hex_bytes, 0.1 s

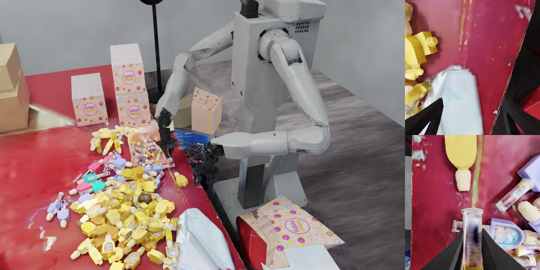R -183 1198 1548, 12 96 -26, -90 -1 -44, 20. L -3 1164 1297, -30 95 -8, 84 30 45, 67. Base. Camera 1298, 0 56 83, 100 0 0

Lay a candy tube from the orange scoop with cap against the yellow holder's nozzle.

8B57B384580B8117EFD5271A7CC79B80E7FA8083FB800800800
